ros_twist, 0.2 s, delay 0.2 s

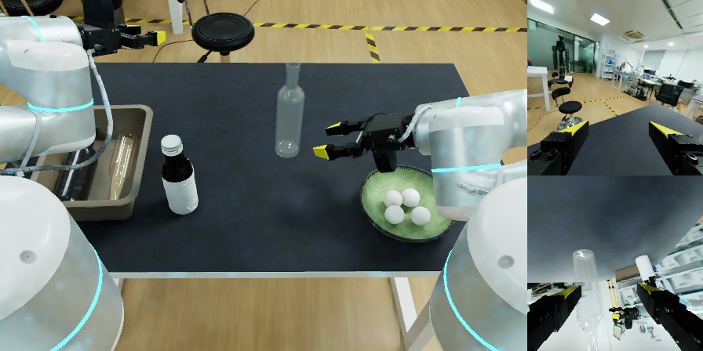R 721 -125 125, 29 83 -48, -89 42 19, 81. L 925 252 257, 72 -63 -30, -60 -78 18, 82. Camera 44 17 789, 66 -2 -75, -1 -100 1

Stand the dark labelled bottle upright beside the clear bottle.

right_twist: {linear: {x: -0.136, y: 0.449, z: -0.094}, angular: {x: 0.06, y: -0.35, z: 0.87}}
right_gripper: {position: 0.082}
left_twist: {linear: {x: 0.000, y: 0.000, z: 0.000}, angular: {x: 0.00, y: 0.00, z: 0.00}}
left_gripper: {position: 0.082}
